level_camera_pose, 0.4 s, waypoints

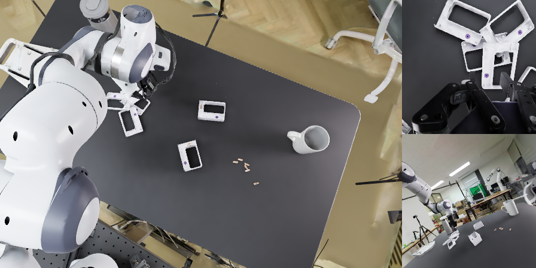R -208 888 342, -18 97 -17, -67 1 74, 43. Camera 964, 0 98 20, 100 0 0
R448722335482597483433501574043

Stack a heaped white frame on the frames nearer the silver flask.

R444733335480596483431498572044
